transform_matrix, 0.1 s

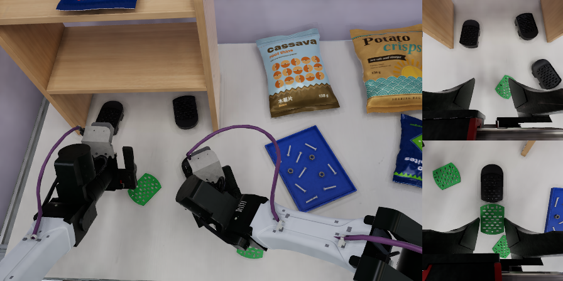R 240 55 64, 61 31 -73, 46 -89 1, 60. L 316 290 85, 81 -4 -58, -5 -100 -1, 83. Camera -14 -12 852, 46 9 -88, 4 -100 -8
right matrix: 0.647 0.456 0.611 0.240 0.338 -0.890 0.307 0.055 0.684 0.008 -0.730 0.064; gripper: 0.060
left matrix: 0.582 -0.048 0.812 0.316 -0.033 -0.999 -0.036 0.290 0.813 -0.006 -0.582 0.085; gripper: 0.083

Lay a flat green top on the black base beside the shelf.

right matrix: 0.645 0.457 0.612 0.249 0.334 -0.890 0.311 0.060 0.687 0.004 -0.727 0.064; gripper: 0.019
